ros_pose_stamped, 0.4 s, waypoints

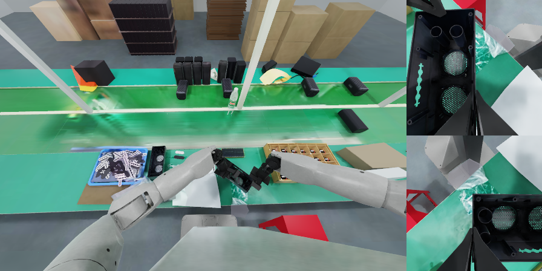R 327 -232 117, -34 28 -90, 64 77 0, 2. L 370 -96 105, -37 -44 -82, -76 65 -1, 5. Base. Head 0 58. Camera 161 59 904, 54 0 -84, 0 -100 0
right_pose: {position: {x: 0.3272, y: -0.2317, z: 0.1168}, orientation: {x: -0.332, y: -0.916, z: -0.074, w: 0.212}}
right_gripper: {position: 0.0022}
left_pose: {position: {x: 0.3701, y: -0.0956, z: 0.1047}, orientation: {x: 0.399, y: -0.867, z: 0.128, w: 0.270}}
left_gripper: {position: 0.0046}
base: {forward: 0.0000, left: 0.0000, turn_left: 0.000}
head: {pan: 0.000, tilt: 1.007}

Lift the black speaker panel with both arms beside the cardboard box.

right_pose: {position: {x: 0.3263, y: -0.3304, z: 0.1117}, orientation: {x: -0.332, y: -0.917, z: -0.075, w: 0.210}}
right_gripper: {position: 0.0000}
left_pose: {position: {x: 0.3692, y: -0.1943, z: 0.0991}, orientation: {x: 0.398, y: -0.867, z: 0.130, w: 0.270}}
left_gripper: {position: 0.0000}
